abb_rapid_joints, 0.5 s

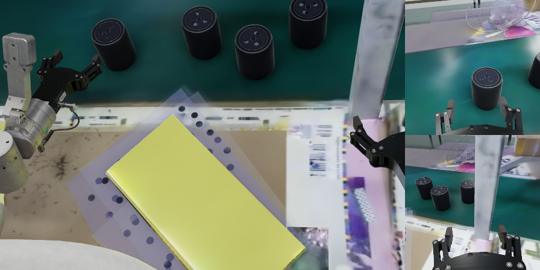R joints -41 13 30 -123 20 11 34, 363 -328 183, 94 25 -24, 27 -96 2, 71. L joints 3 9 7 -93 -8 14 -3, 551 184 104, 95 -17 -27, -18 -98 0, 71. Camera -19 -197 832, 48 16 -86, 6 -99 -15
T_ROB_R: MoveAbsJ [-41.2,12.6,30.3,-123.3,20.1,11.0,33.6], vmax, fine, tool0;
T_ROB_R: g_MoveTo 70.6;
T_ROB_L: MoveAbsJ [2.5,9.0,7.3,-92.7,-7.8,14.2,-3.0], vmax, fine, tool0;
T_ROB_L: g_MoveTo 70.6;

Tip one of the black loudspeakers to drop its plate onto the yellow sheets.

T_ROB_L: MoveAbsJ [1.4,8.9,10.0,-86.6,-8.4,8.8,-2.6], vmax, fine, tool0;
